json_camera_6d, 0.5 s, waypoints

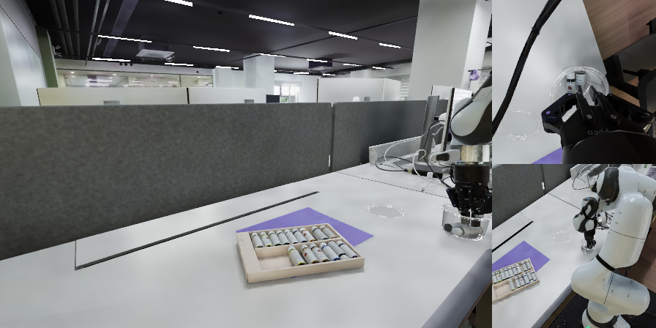R 648 164 697, 4 100 5, 8 5 -100, 25. Camera 383, -3 -97 -23
{"arm": {"position": [0.648, 0.164, 0.697], "rotation": [0.996, -0.042, 0.076, 0.078, 0.050, -0.996], "gripper": 0.025}}

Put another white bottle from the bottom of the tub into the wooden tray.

{"arm": {"position": [0.650, 0.182, 0.707], "rotation": [0.996, -0.047, 0.076, 0.079, 0.053, -0.995], "gripper": 0.025}}
